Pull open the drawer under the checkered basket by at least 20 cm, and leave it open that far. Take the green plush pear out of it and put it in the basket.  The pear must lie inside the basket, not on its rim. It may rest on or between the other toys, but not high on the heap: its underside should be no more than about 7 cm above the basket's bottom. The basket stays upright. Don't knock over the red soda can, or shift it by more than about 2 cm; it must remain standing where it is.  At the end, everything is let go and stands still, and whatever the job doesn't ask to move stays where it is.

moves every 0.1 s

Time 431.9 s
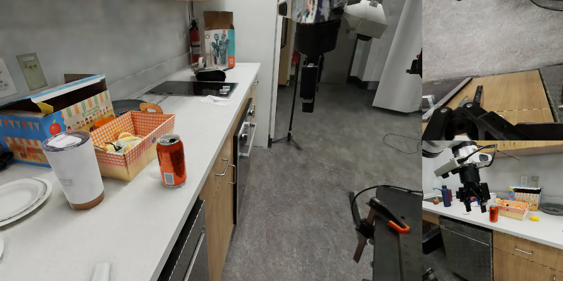C528 R552547376513598515458519412089e643453306

R496510507498505505500
R492521513496511510500
R488531520494516515493
R486536524493519517493
R486538525493520517491
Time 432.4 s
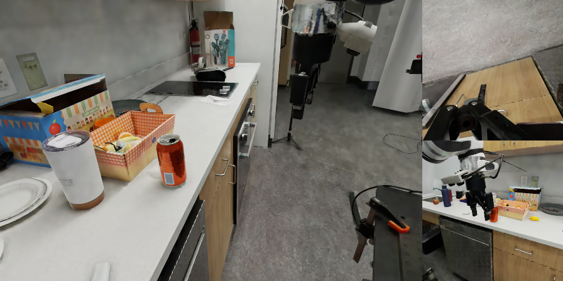C528 R549555381501600508444508417081e641452309

R485537525493520517500
R484536525494520517494
R484535525494520518500
R485535526494521518493
R485536526494520517500
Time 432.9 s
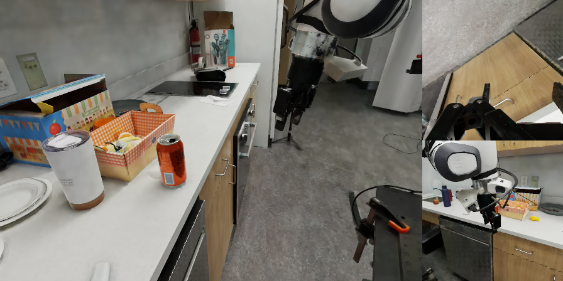C528 R544568389480598501425486435072e635451316

R485536526494518517494
R484536526494517517500
R485536527495517516494
R486537528495517516500
R486537529496517515494
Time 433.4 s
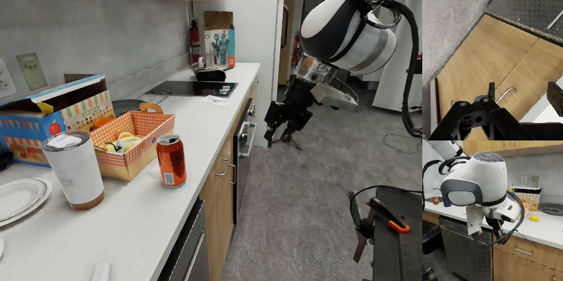C528 R539581396458591498418461458063e624452325

R485536532496517515500
R483536534497517515493
R483536536497517514500
R482537536497517514494
R481537535496517515500
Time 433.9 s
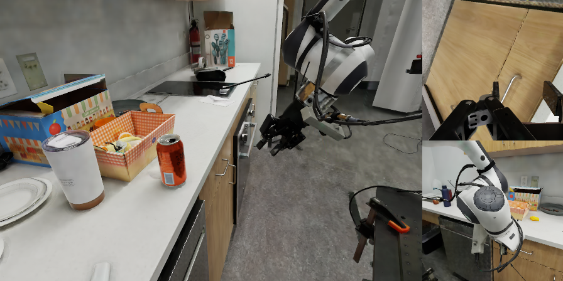C528 R534593403441580505421442482054e609457334

R481537536495517517494
R483537537495517517500
R488527531497511512500
R489524529498510511500
R488520526498510511500
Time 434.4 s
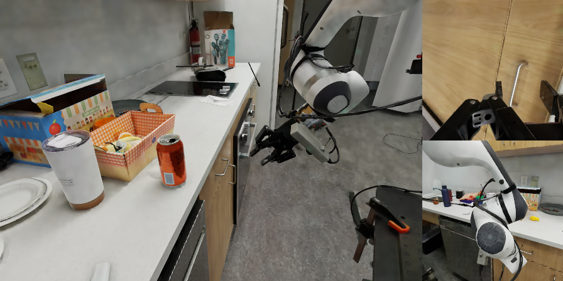C528 R530605411429570511430429501048e598464344

R487519524499511511500
R491515520500507508500
R493514518500506507493
R493511517500506507493
R493510516500506507495
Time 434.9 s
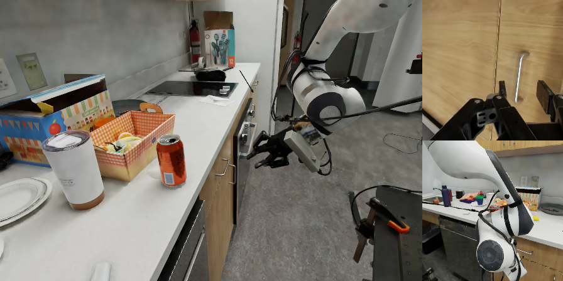C528 R527610416425563517437423510041e593469349

R494509515500505506500
R494509514500504505500
R494508514500504505500
R494508513500504506500
R494507511501504505500
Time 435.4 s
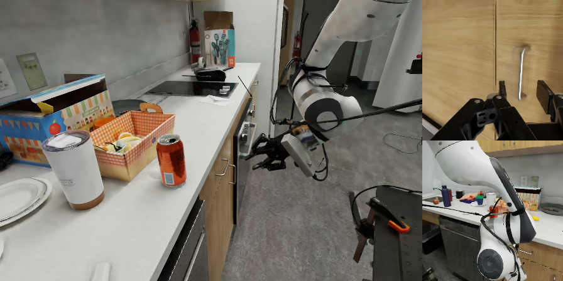C528 R526613418422560520442420515041e591472351

R496505509501503504500
R496503508501501503500
R496501507
R496500507
R497500506
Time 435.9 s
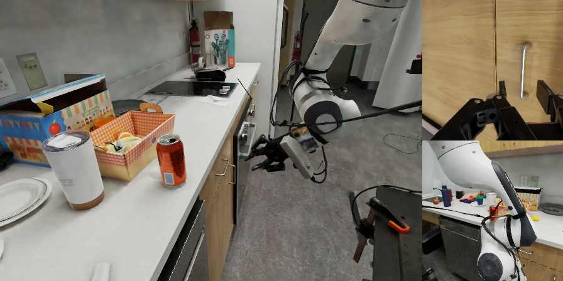C528 R526614419422559521443419516041e590473353

R497500505
R498500505
R498500503
R499500502
hold
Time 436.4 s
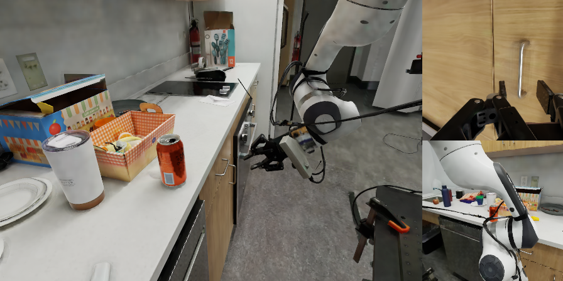C528 R525614420421557521445418515041e590474354

hold
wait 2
R488506505
R476513511
R466519515500499499495
R461525518500499499495
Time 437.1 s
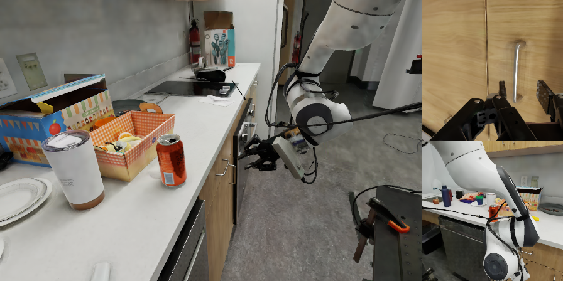C528 R519616423420556521446417514039e587477355

R460529519499499498493
R460530520499500497500
R469526516498501497500
R477521512498501496500
R487514508498502496500
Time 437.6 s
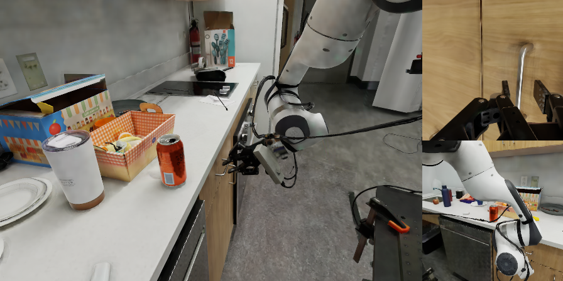C528 R507623428419555520447416512035e580487359

R494508505498502496500
R498504503498502497500
R500502502498502497500
R500501501498502497500
R500501501498502497500
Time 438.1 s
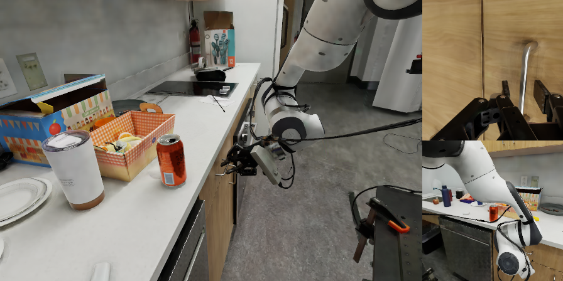C528 R506625429419556520446417513035e578489360

R500501500498502497500
hold
hold
R501500501500500500466
R502499501500500500466
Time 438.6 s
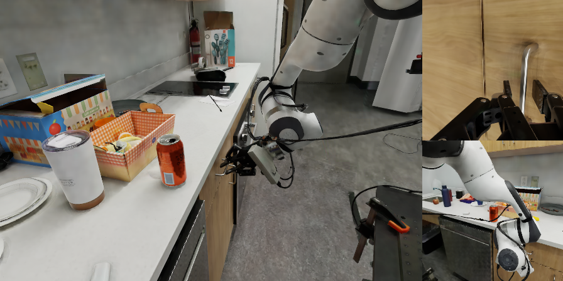C528 R505625428421558520444418515027e578489359

R502499501500500500469
R501499500500499500479
R500499499500499500488
R501500499500499500493
R501500499500499500492
R501500499500499500492
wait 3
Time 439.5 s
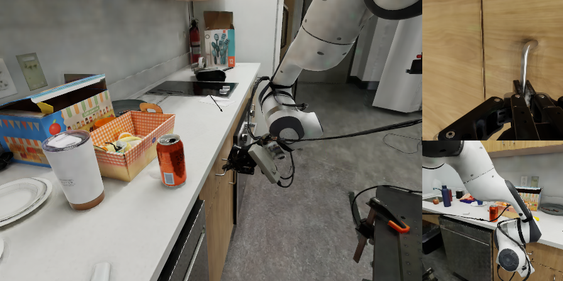C528 R505625429421558521444418515008e578489359

hold
R511500496
R522500493
R536500489500500498492
R548500486499500496492
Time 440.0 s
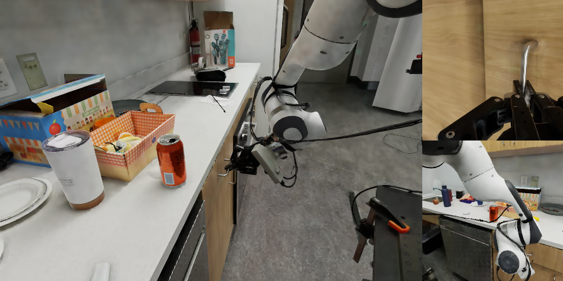C528 R509625428421558519444419515008e579488359

R554500485499500494492
R559500484499500493492
R560500484499501493492
R558500484499501493492
R558500485500501493493
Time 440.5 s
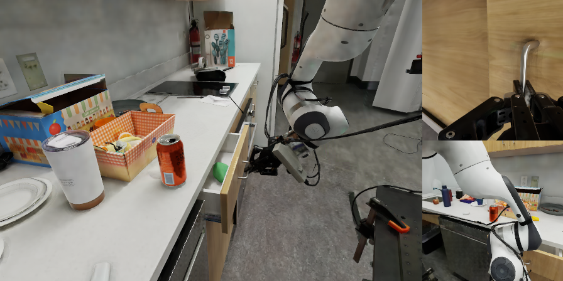C528 R526625423426565517438424517008e584481357

R558500485500501493492
R556500486500500493492
R556500486500500492492
R557500486500501492492
R555500487501501492492
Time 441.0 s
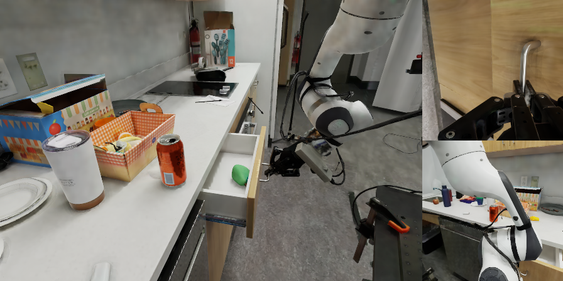C528 R544625419431570516432429519008e589476356

R556500487501501492492
R557500486500501491492
R556500487500500491492
R556500487501501493492
R556499488502501495492
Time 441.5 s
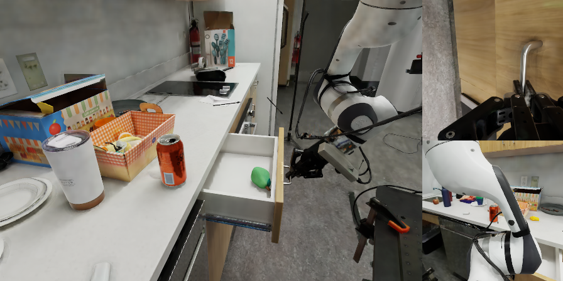C528 R561625414436575514427434520008e595472355

R548499490502501497492
R541499492502500498492
R530499495
R522499498
R515499500502500500519
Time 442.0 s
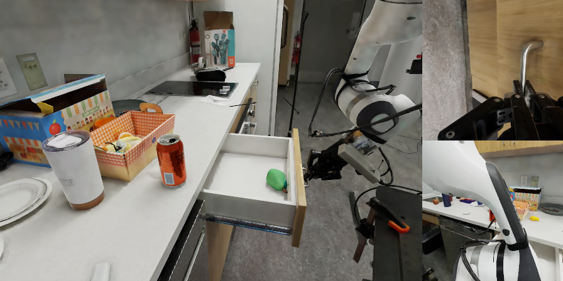C528 R573625411438577514426436520009e600469355

R511499501502500500519
R515491499503500500522
R520482497503499500513
R518464496502496493508
R515448497501494488500
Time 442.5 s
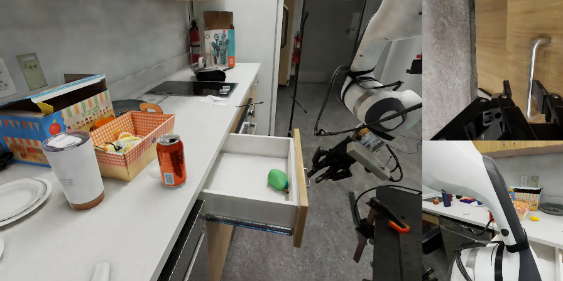C528 R579623410442581512422441518033e603466353

R506437499501492483505
R495431498501492481500
R483435498501492480514
R475441497501492480512
R466450497501492479523
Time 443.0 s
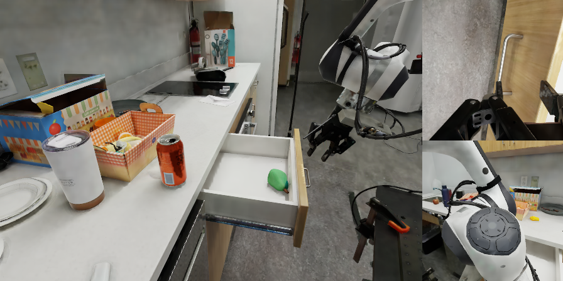C528 R577603411464593503407464508049e617456337

R459456499501491477514e522491476
R453458502501491475526
R447458504500490474519
R442457506499490473524
R443457510499491473515
